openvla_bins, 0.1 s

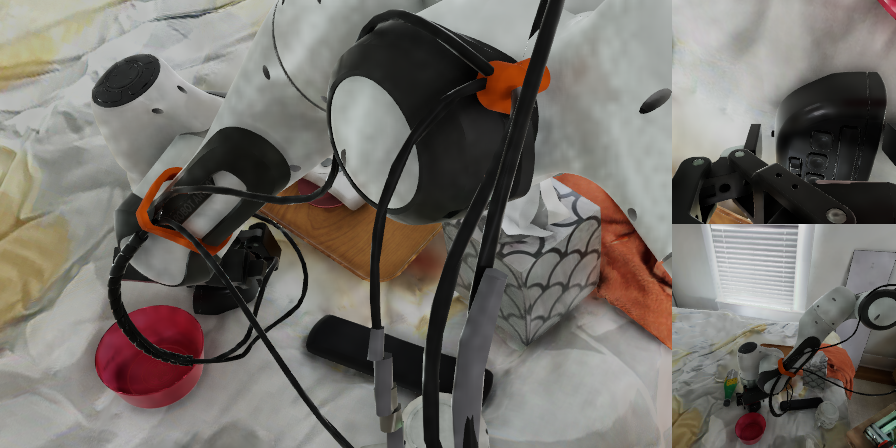R -128 69 1083, 18 58 80, -98 0 22, 88. Camera 862, -18 -59 -79

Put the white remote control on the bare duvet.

128 128 128 128 128 128 254
